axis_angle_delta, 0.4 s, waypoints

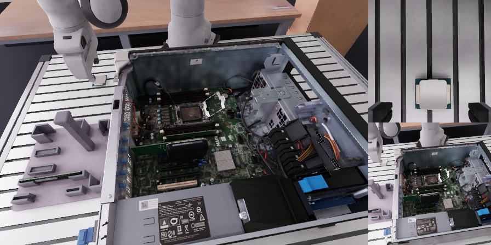R 284 -203 50, -1 0 -100, 81 59 0, 78. Camera 576 294 434, -51 -27 -82, -47 88 0

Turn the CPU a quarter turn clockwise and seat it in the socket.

position: -0.1 0.3 -0.5; rotation: 0.05 -0.97 0.23 0.3
